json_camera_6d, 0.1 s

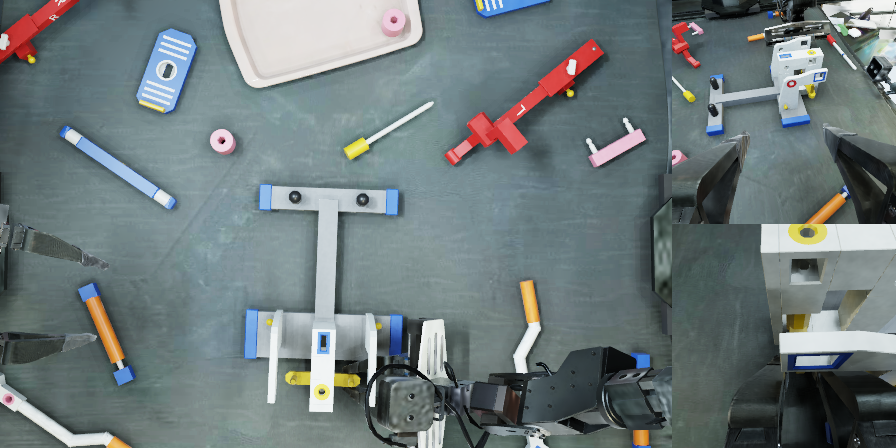R 19 176 844, -84 0 55, 4 -100 5, 13. L -226 70 680, 90 18 40, -17 98 -4, 58. Camera 871, 2 -3 -100
{"right": {"position": [0.019, 0.176, 0.844], "rotation": [-0.548, -0.061, -0.834, 0.036, -0.998, 0.049], "gripper": 0.013}, "left": {"position": [-0.226, 0.070, 0.680], "rotation": [0.399, 0.033, -0.916, -0.174, 0.984, -0.041], "gripper": 0.058}}

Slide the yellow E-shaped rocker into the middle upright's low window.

{"right": {"position": [0.021, 0.177, 0.842], "rotation": [-0.548, -0.064, -0.834, 0.034, -0.998, 0.055], "gripper": 0.028}, "left": {"position": [-0.221, 0.056, 0.689], "rotation": [0.461, 0.086, -0.883, -0.144, 0.989, 0.021], "gripper": 0.059}}
